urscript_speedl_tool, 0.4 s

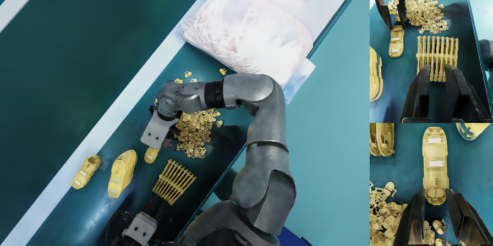R -66 743 63, -21 88 -42, -88 1 47, 24. L -64 687 -109, 48 52 71, 83 -1 -55, 17. Camera 759, 0 99 13, 100 0 0

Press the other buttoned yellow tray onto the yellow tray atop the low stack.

speedl(in_tool([0.013, 0.009, -0.011, 0.00, 0.00, 0.00]), a=5) # right
rq_move(182) # right
speedl(in_tool([0.000, 0.000, 0.000, 0.00, 0.00, 0.00]), a=5) # left
rq_move(201) # left
